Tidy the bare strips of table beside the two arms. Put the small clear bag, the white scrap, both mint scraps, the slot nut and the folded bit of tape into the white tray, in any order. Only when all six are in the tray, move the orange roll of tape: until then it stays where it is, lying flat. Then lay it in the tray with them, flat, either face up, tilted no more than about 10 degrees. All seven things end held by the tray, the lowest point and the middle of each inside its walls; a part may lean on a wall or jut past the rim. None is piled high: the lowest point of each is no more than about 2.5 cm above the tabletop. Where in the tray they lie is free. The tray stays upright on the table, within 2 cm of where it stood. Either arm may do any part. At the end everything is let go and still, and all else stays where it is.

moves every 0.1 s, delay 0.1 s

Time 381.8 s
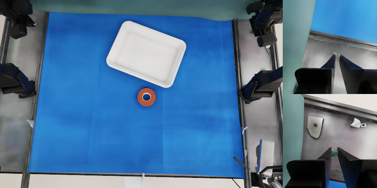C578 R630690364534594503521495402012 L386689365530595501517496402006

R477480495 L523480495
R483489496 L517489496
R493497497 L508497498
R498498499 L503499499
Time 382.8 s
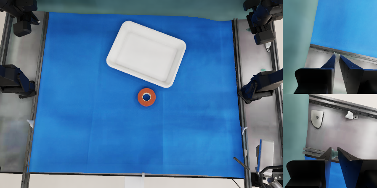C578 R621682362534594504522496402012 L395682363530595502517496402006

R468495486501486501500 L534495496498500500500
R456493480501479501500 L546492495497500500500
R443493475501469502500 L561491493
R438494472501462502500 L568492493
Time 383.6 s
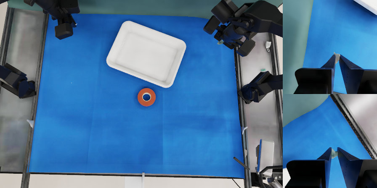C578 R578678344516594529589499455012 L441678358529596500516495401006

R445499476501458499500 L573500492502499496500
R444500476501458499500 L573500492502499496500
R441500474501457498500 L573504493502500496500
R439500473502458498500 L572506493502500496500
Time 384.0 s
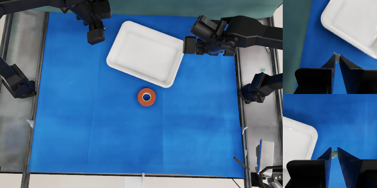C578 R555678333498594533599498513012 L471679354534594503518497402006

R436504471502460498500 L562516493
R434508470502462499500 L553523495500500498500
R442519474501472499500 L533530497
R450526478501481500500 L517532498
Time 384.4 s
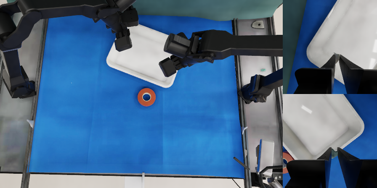C578 R530682320482594530579495561012 L492688352536593504517498401006

R471533487500492500500 L505526499
R486534493 L501518500
R497528498 L500509500499500500529
R499519499 L500505500499500500529
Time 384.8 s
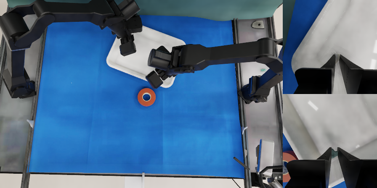C578 R523695317480594529575495566012 L493696352536593504517497401016

R500509500500500501528 L500502501500500500518
R500504500500501500528 L500501500
R500502500500500500515
hold
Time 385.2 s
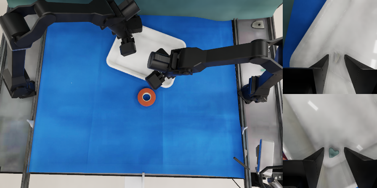C578 R523697316480594529576496565040 L493696352536593504517497402034

hold
hold
hold
R500492500 L500492499
R500484500 L500484500
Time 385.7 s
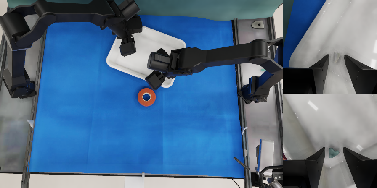C578 R523696316480594529576496565040 L492696352536593504517497402034

R508469502499504500500 L495467497
R517459504499507501500 L490455494
R539463511498517502500 L471453484
R557474516498526502500 L455458475
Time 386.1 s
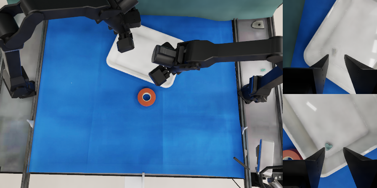C578 R530682318482594530582498558040 L488680349537593504517497401034

R567486519498534503500 L443471469
R569493519498537503500 L440480467
R568498519498539503500 L444487469
R566500518498540503500 L449488471
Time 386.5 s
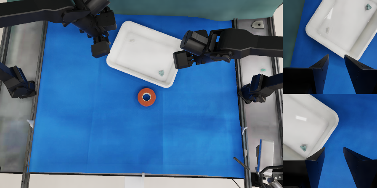C578 R557678328495594533599502510040 L465670337537593504517497402034

R564500517499541503500 L459490478
R562500517499541503500 L467492482
R561500517499541501500 L478495488
R560500516500541500500 L485496492
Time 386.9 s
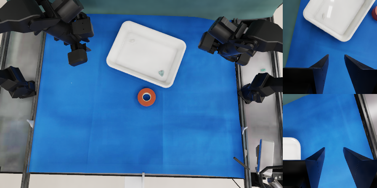C578 R583677336511595530589504454040 L451666329537593504517497402034

R561500516500541499500 L493498496
R563500516499541499500 L498499498
R566499517499541499500
R568499518499541499500
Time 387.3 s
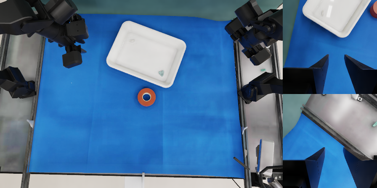C578 R609677343527594518549502413040 L449666328537593504517497402034

R568501518498537498500
R568502518497533499500
R561506516497525499500
R555509515498518499500
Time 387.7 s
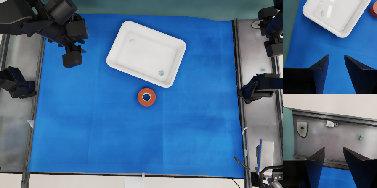C578 R637679350534594500504498400040 L449665328537593504517497402034

R539516511498508500500
R528520508498503500500
R513519504
R504516501
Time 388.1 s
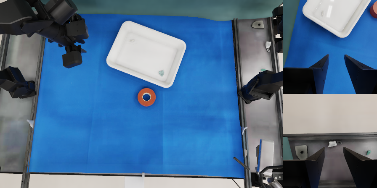C578 R649686353534594495496496400040 L449665328537593504517497402034

R500509500
R500503500
hold
hold
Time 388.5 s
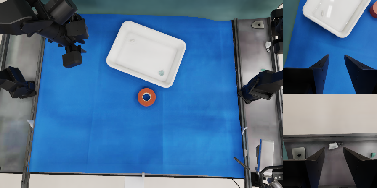C578 R649688353534594495497496400040 L449665328537593504517497402034

R501507500500499500500
R501514500500498500500
R502520499500497500500
R502522500
R501517500
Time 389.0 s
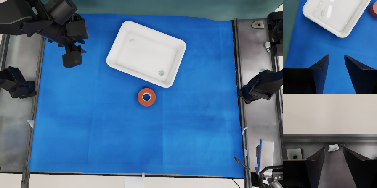C578 R650695353534594496500496400040 L449665328537593504517497402034

R500511500
R500505501500499500495
R500504500500499500495
R500502500500500500492
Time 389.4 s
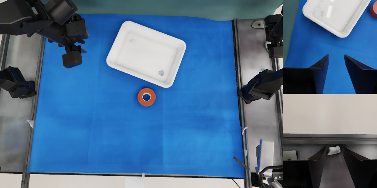C578 R650698353534594496500496400033 L449665328537593504517497402034

R500501499500500500492
R500500500500500500492
R500500500500500500492
R500500500500500500495
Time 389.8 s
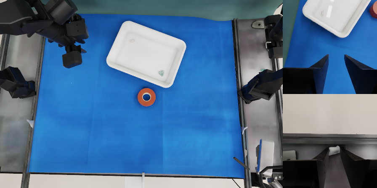C578 R650698353534594496500496400015 L449665328537593504517497402034

R500500500500500500495
R500495500500500500493
R500490500
R498478500
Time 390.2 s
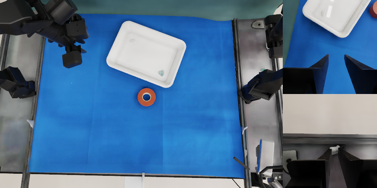C578 R650696353534594496500495400012 L449665328537593504517497402034

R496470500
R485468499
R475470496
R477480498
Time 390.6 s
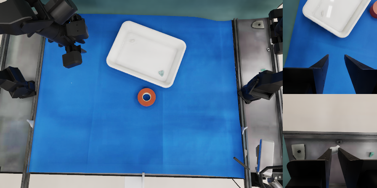C578 R644684353534594496501496400012 L449665328537593504517497402034

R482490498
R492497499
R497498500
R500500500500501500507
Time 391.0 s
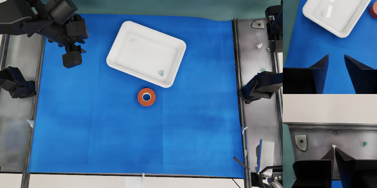C578 R640682352534594496500496400010 L449665328537593504517497402034

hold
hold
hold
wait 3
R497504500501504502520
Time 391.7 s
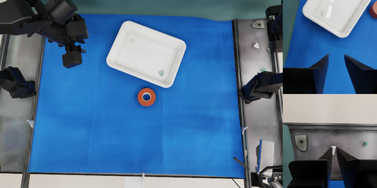C578 R640682352534594496500496400009 L449665328537593504517497402034

R494509500501508503520
R492514500501513505518
R491516500501516506507
R493514499500513505505
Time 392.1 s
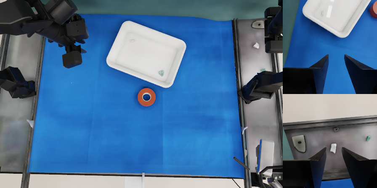C578 R637686352528596492484496401040 L449665328537593504517497402034

R494510499500509504500
R497505499500504502500
R499502499
hold
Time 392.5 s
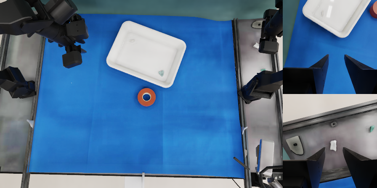C578 R636689352524597490476496403038 L449665328537593504517497402034

hold
hold
R500507500
R500514501
R500520500
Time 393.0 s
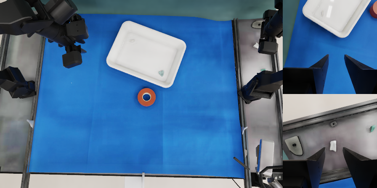C578 R636691352524597490476496403038 L449665328537593504517497402034

R501522501
R501517500
R500510500
R500505500500500500495
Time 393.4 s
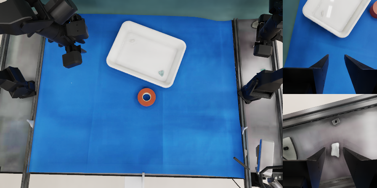C578 R636698353524597490476496403038 L449665328537593504517497402034

R500504500500500500495
R500502500500500500492
R499501499500500500492
R500500499500500500492
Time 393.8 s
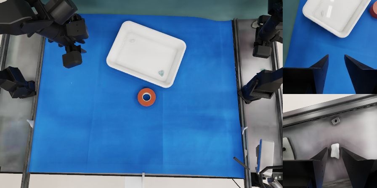C578 R636699352524597490476496403021 L449665328537593504517497402034

R500500499500500500492
R500500500500500500492
R500500501500500500496
R500495500
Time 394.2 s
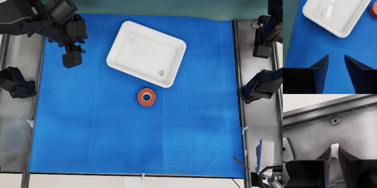C578 R636699352524597490476496403008 L449665328537593504517497402034

R500490500
R498478500500500500505
R496470500500500500505
R485468498
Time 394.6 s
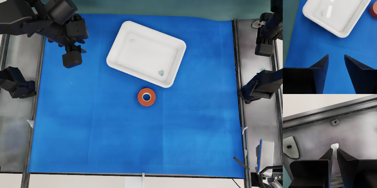C578 R636691352524597490477496403009 L449665328537593504517497402034

R475470496
R476480497
R483490497
R492497499
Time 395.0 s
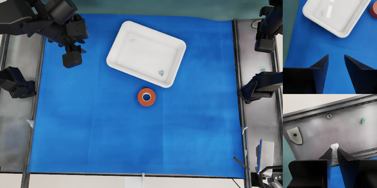C578 R627683351524596490476496403009 L449665328537593504517497402034

R497498500
hold
hold
hold
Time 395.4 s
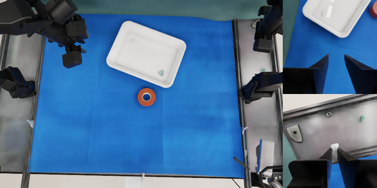C578 R627683351524596490476496403009 L449665328537593504517497402034

R493499498500497500500
R485498496500494500500
R469495493501486500500
R458494489502480501500
R446494486502470501500
